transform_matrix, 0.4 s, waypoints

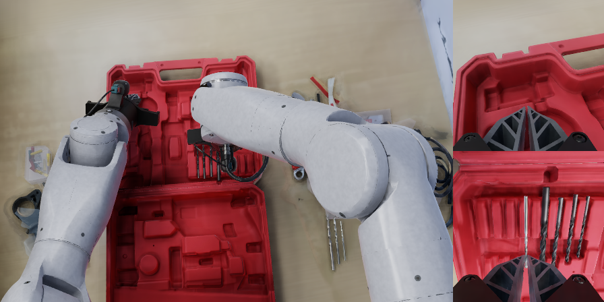R 518 -76 55, 14 -2 -99, 14 99 0, 1. L 665 88 32, 69 -25 -68, -35 -94 0, 2. Camera 110 4 1101, 36 -7 -93, -19 -98 0
right matrix: -0.979 0.141 0.144 0.518 0.140 0.990 -0.023 -0.076 -0.146 -0.002 -0.989 0.055; gripper: 0.001
left matrix: 0.634 -0.346 0.691 0.665 -0.234 -0.938 -0.254 0.088 0.737 -0.001 -0.676 0.032; gripper: 0.002

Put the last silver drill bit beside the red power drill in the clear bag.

right matrix: -0.977 0.147 0.154 0.523 0.145 0.989 -0.024 -0.075 -0.156 -0.002 -0.988 0.067; gripper: 0.000
left matrix: 0.651 -0.344 0.677 0.658 -0.243 -0.939 -0.243 0.094 0.719 -0.006 -0.695 0.020
